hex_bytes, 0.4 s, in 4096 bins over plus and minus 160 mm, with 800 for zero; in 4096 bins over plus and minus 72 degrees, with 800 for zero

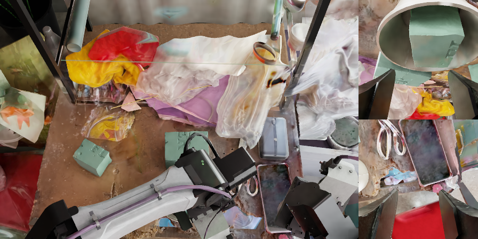R 204 770 192, 2 74 67, 93 23 -28, 54. L -10 820 265, -6 98 17, -90 2 -43, 69. Camera 932, -4 88 47, 100 4 0

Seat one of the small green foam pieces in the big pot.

8008008008008008006247D97FA7157FD8007FE34C
